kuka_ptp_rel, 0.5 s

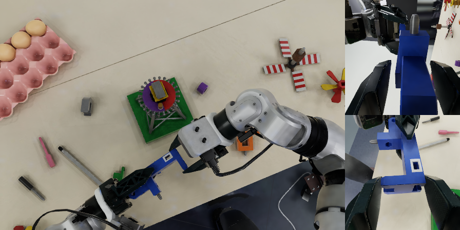R joints -65 -47 27 -19 32 53 71, 236 3 180, -16 77 -61, 98 21 2, 43. L joints -20 42 -4 5 54 -73 16, 233 63 161, 23 -96 14, 3 -14 -99, 43. Camera 141 53 829, 26 -9 -96, -33 -94 0

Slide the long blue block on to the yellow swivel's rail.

R: PTP_REL {A1 -0.04, A2 -0.03, A3 -0.01, A4 0.03, A5 -0.16, A6 0.02, A7 0.13}
R: GRIP(0.0)
L: PTP_REL {A1 -0.55, A2 2.07, A3 -2.21, A4 0.28, A5 0.57, A6 1.00, A7 2.98}
L: GRIP(0.0)
